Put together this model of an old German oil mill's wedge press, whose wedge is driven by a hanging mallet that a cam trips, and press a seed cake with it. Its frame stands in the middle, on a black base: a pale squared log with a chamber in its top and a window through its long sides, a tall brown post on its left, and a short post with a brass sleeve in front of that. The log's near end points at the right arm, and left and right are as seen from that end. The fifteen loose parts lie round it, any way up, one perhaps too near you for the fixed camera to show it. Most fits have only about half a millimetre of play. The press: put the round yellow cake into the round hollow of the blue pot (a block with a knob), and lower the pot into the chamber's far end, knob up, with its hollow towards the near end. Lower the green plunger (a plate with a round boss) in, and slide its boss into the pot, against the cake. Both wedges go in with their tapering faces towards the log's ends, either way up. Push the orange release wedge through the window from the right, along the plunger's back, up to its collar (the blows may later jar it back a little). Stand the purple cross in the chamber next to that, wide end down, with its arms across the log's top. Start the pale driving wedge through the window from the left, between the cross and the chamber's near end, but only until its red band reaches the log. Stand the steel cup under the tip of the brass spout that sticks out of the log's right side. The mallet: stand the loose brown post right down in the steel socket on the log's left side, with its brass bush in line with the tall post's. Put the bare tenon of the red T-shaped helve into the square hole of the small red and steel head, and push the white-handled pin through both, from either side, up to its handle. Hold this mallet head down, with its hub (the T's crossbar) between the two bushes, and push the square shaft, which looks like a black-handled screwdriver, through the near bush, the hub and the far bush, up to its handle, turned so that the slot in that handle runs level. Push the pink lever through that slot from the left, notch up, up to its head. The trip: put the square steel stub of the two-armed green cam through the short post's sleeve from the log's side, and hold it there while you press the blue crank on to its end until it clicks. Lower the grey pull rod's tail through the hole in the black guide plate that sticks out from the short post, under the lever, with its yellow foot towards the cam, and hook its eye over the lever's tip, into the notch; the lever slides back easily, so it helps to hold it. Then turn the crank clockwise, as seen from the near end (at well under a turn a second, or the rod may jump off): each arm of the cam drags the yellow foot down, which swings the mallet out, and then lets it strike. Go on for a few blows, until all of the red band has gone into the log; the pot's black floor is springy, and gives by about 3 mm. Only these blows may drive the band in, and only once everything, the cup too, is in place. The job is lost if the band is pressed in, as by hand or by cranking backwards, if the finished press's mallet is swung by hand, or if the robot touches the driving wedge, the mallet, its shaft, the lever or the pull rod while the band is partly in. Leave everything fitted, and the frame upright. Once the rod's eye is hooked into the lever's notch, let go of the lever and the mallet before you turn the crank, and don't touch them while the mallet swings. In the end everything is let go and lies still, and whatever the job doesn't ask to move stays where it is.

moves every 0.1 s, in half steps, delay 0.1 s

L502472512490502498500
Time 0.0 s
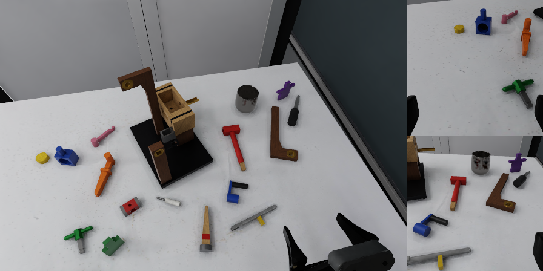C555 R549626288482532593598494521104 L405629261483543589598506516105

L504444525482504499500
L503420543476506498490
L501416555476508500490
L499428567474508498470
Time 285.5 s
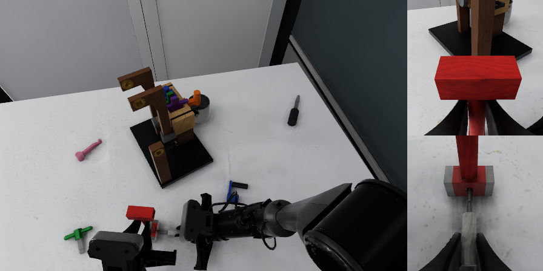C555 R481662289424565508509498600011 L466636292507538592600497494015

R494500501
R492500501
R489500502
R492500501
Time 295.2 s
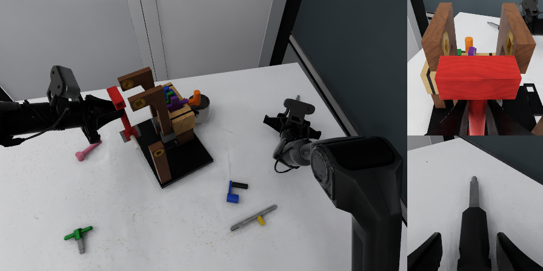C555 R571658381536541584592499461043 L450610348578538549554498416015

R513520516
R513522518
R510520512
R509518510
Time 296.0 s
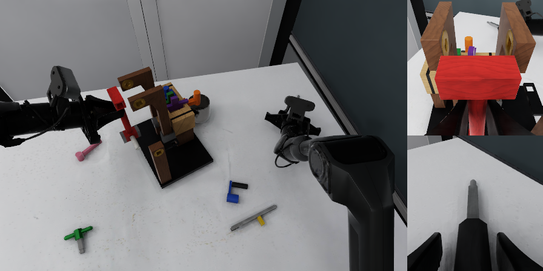C555 R574661387537541584592500460043 L450611347578538549554498416015

R507514507
R506512503
R504510501
R504510499
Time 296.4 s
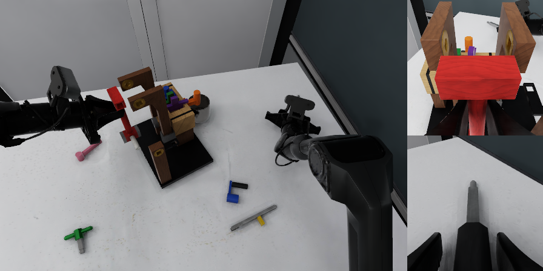C555 R574661388536541584592499460043 L450611347578538549554498416015

R504510499
R505510497
R504508499
R502506498
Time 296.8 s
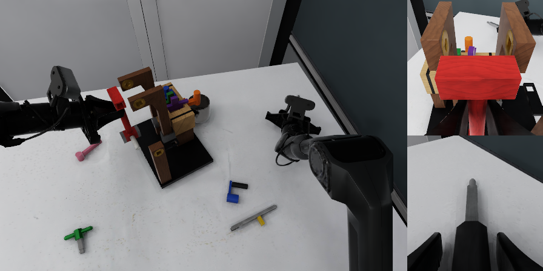C555 R574662388536542583592499460043 L450611347578538549554498416015

hold
hold
hold
hold
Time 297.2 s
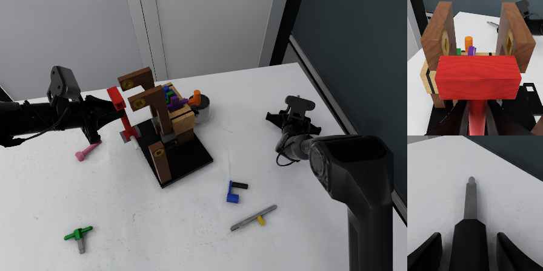C555 R575663388536542583592499461043 L450611347578538549554498416015

R500500500500500500460
R500500500500500498460
R500500500500500500471
R500500500500500500475
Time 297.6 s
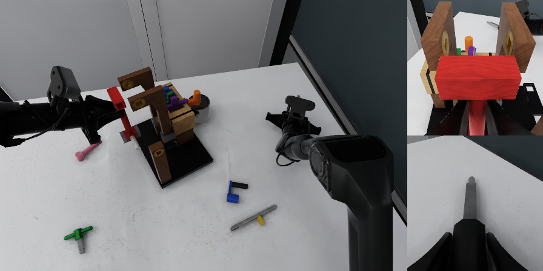C555 R575663388536542583592499461026 L450611347578538549554498416015

R500500500500500500475
R500500500500500500475
R494454497
R489408494
R455388476502496498490
R423388461507494497490
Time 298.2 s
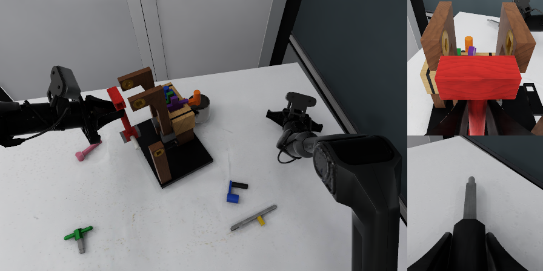C555 R574656387536543583592498461026 L450611347578538549554498416015

R409420450505490497490
R412446447503490496490
R424456449505492497490
R454464462507496497490
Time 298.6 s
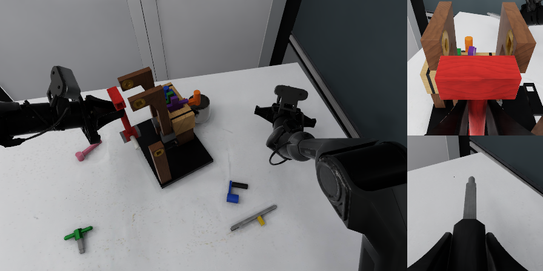C555 R559644380531542585594497467026 L450611347578538549554498416015

R456464460507496497490
R451462453507496495490
R443460444507494495490
R454466458507496497490
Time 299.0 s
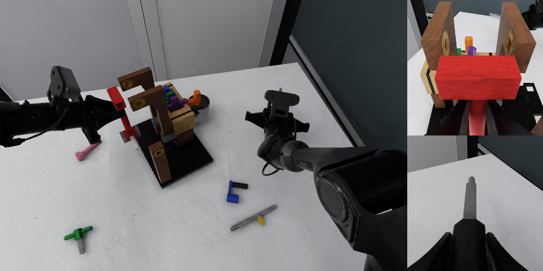C555 R551641372528541587596495471026 L450611347578538549554498416015

R455466456507494497490
R451464451505492497490
R443462444505490495490
R455466456507492497490
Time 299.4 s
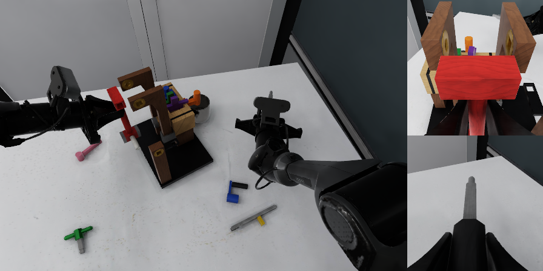C555 R543637365524540589597494476026 L450611347578538549554498416015

R454466458507492497490
R451464453504490499490
R440460447504486499490
R454468458504490499490
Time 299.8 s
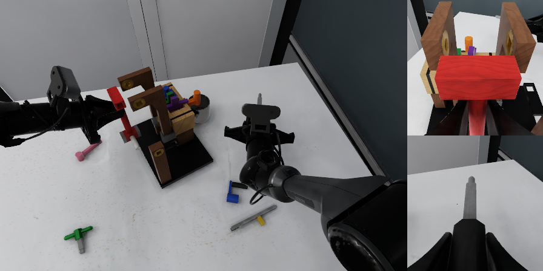C555 R534632357519538590598493483026 L450611348578538549554498416015

R452468459504488499490
R448466457504486501490
R440462449504482501490
R452470459504486501490
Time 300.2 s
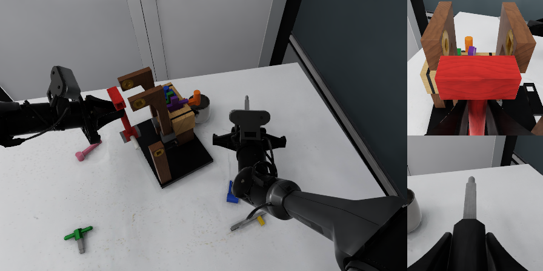C555 R524628351511537592599493491026 L450611348578538549554498416015

R450470459502484500490
R445470456500482502490
R435464451500478502490
R448474461500482502490
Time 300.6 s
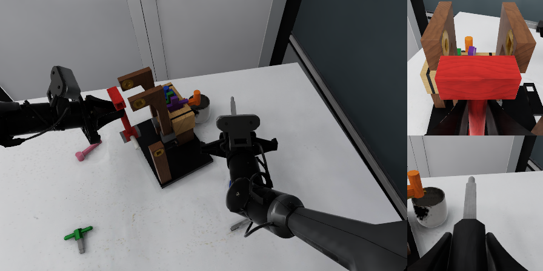C555 R515623344501536593600493501026 L450611348578538549554498416015

R448474461500480502490
R445470456500478502490
R434464448499474504490
R450472459499480504490
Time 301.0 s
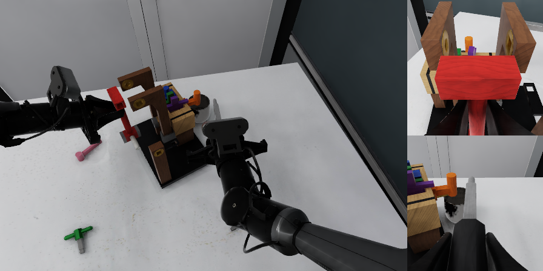C555 R506618338490536593599494513026 L450611348578538549554498416015

R450472457501480504490
R447468453501478504490
R436462445501474504490
R451470455500480502490
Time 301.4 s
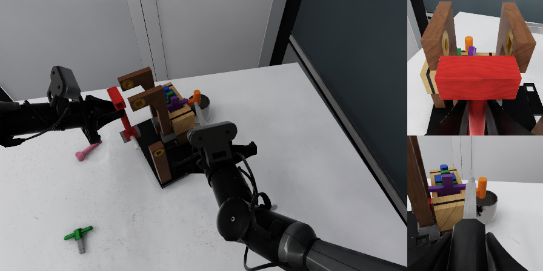C555 R497614331478535591597495525026 L450611348578538549554498416015

R451468455499480504490
R449464453501478506490
R448460451503476507490
R453462455503478507490
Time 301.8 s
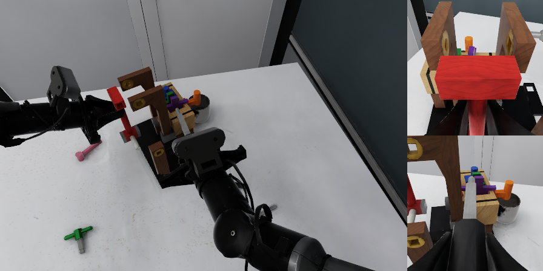C555 R489610323467536588593496536026 L450611348578538549554498416015

R465470470501486504490
R468474484502488502490
R468476495501490504490
R468478499501490504490
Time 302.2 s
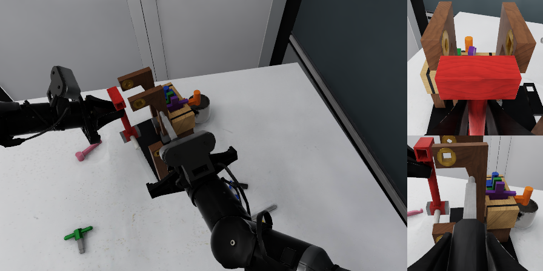C555 R483606319460535585590497544026 L450611348578538549554498416015

R471482501501492504490
R475488502502492502490
R479490503502494502490
R479488505
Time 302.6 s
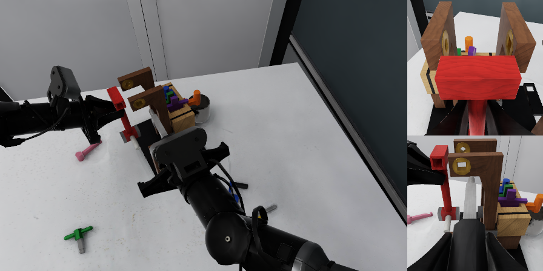C555 R479604319456534583588498548026 L450611348578538549554498416015

R479488505500496502490
R483490503
R490494500
R496496501
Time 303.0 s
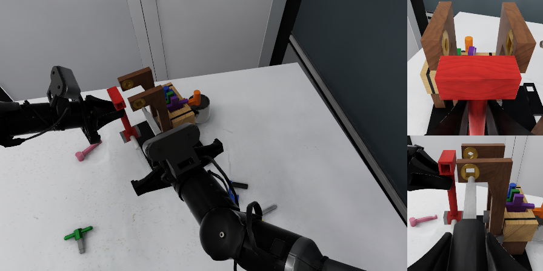C555 R477603319454533582587498549026 L450611348578538549554498416015

R498496502
R498496502
R498496502
hold
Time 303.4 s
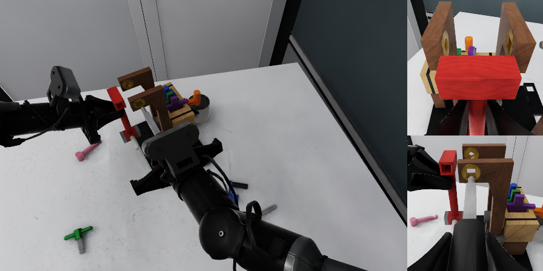C555 R476603320454533582587498550026 L450611348578538549554498416015

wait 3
L504500503
L507498505
L509498508
L510496510502500498490
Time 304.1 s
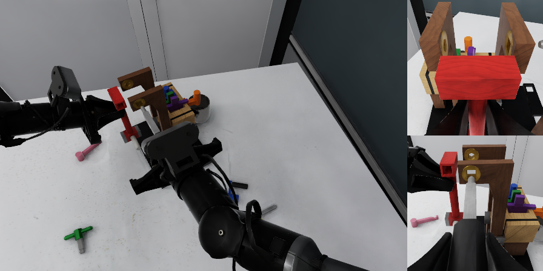C555 R476603320454533582587499549026 L451611347578538549553498415015

L507498509
L503500509
L501502508
L499502508
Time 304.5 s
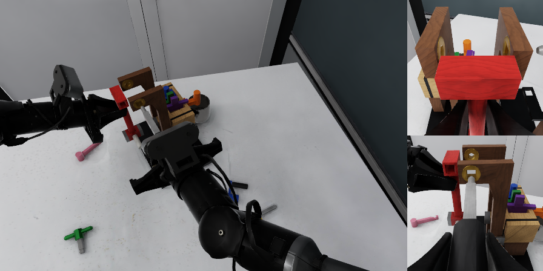C555 R476603320454533582587499549026 L452610348579538549553498415015

L499502508
L499504506
L499504504
L500504502
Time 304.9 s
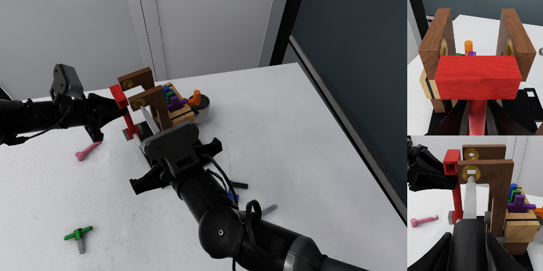C555 R476603320454533582587499549026 L452610348579537549553498415015

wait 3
L502500500
L504500503
L504500503
L506500501
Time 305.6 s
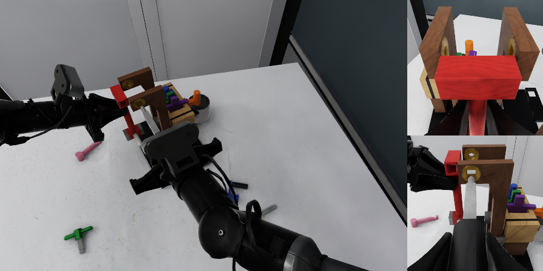C555 R476603320454533582587499549026 L452610349579537549553499415015

L504500501
L506500501
L506500503
L507502505
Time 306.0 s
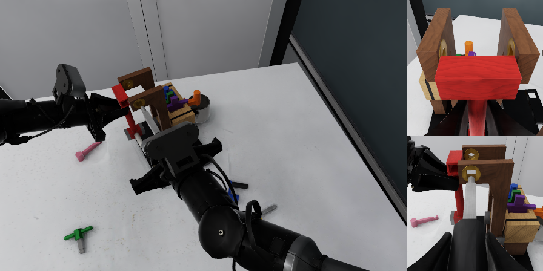C555 R476603320454533582587499549026 L453610349579537549553499415015

L506502503
hold
hold
hold
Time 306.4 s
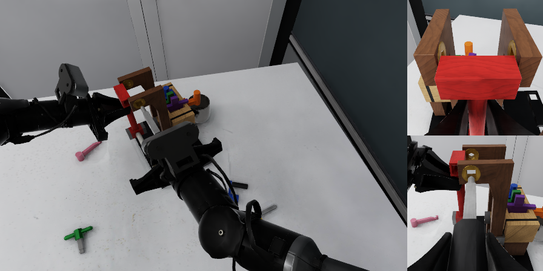C555 R476603320454533582587499549026 L454610350579537549553499415015

hold
L504500503
L509500506
L513498508
L515500509
L515500509
L513500508
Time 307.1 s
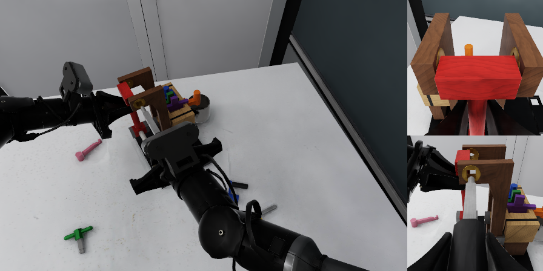C555 R476603320454533582587499549026 L456610351579537549553499415015

L511500506
L507500505
L506502503
L505502505
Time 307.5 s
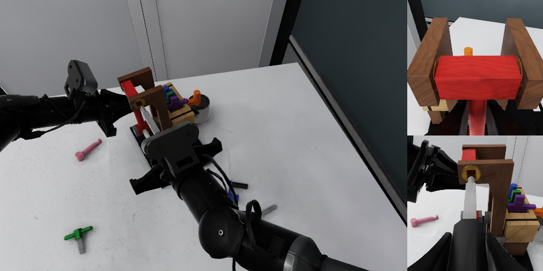C555 R476603320454533582587499549026 L458610352579537549553499415015

L504502503
hold
hold
hold
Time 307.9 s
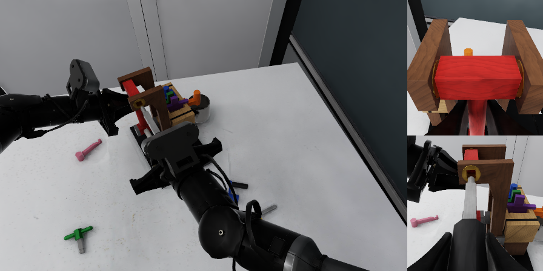C555 R476603320454533582587499549026 L458610352579537549554498416015

hold
hold
L498502498499502504490
hold
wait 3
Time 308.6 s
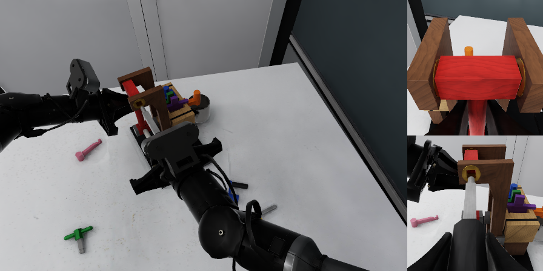C555 R476603320454533582587499549026 L458610352578538549553499415015

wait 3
R497500504
R496500510502498500490
R494502513
R494502513
R492500509
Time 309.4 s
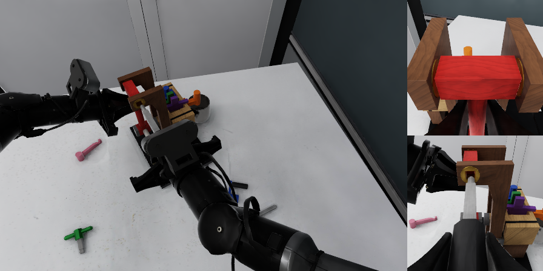C555 R476603321454533582587498550026 L458610352579538549553499415015

R495500503
hold
hold
hold
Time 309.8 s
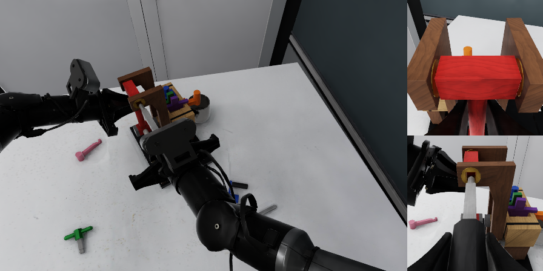C555 R475603322453533582587498550026 L458610352579538548553499415015

R498498502
R497498504
R497498504
R497500504
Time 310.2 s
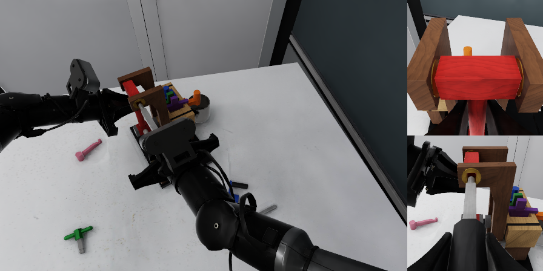C555 R475603322453533582586498550026 L458610352579538548553499415015

R497500504
R497500506
R497498508
R494498511
